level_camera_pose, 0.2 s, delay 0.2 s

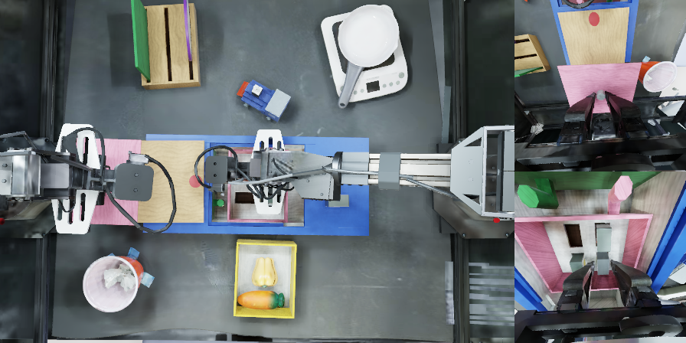R 35 812 43, 0 100 1, 2 -1 100, 31. L -246 651 24, 4 100 0, -3 0 -100, 15. Camera 848, 1 100 6, 100 -1 0
R509703261500600501502499600031 L438663256504600500497500400015

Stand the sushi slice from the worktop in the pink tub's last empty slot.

R511684260500600501502499600031 L438665256500600500497500400000
